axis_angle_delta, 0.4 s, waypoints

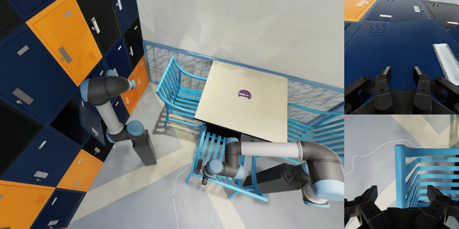R -180 52 127, 0 0 -100, 99 -10 0, 85. L 339 1061 101, 0 53 -85, -100 0 0, 40. Camera -404 227 1270, 48 12 -87, 25 -97 0

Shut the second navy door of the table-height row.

right rotation: 0.07 -0.97 -0.24 0.1; gripper: 8.5
left position: -0.2 1.4 -0.1; rotation: 0.01 -0.01 -1.00 3.4; gripper: 4.0
